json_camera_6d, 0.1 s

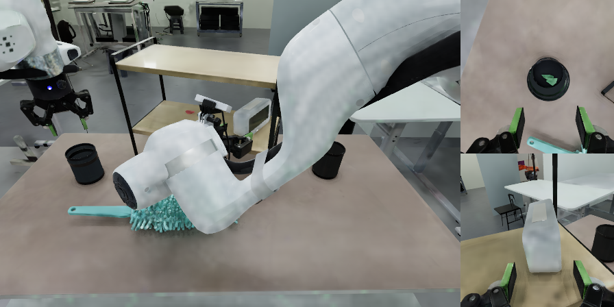R 19 -56 658, 56 -34 76, 82 36 -45, 74. L -417 -65 658, -13 67 73, 86 -29 42, 65. Camera 674, 2 -80 -60
{"right": {"position": [0.019, -0.056, 0.658], "rotation": [0.119, -0.872, -0.475, 0.821, 0.355, -0.447], "gripper": 0.074}, "left": {"position": [-0.417, -0.065, 0.658], "rotation": [-0.495, -0.685, 0.535, 0.859, -0.294, 0.420], "gripper": 0.065}}

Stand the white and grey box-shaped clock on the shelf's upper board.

{"right": {"position": [0.027, -0.064, 0.666], "rotation": [0.119, -0.873, -0.473, 0.823, 0.353, -0.445], "gripper": 0.074}, "left": {"position": [-0.417, -0.065, 0.658], "rotation": [-0.494, -0.685, 0.535, 0.860, -0.293, 0.418], "gripper": 0.065}}
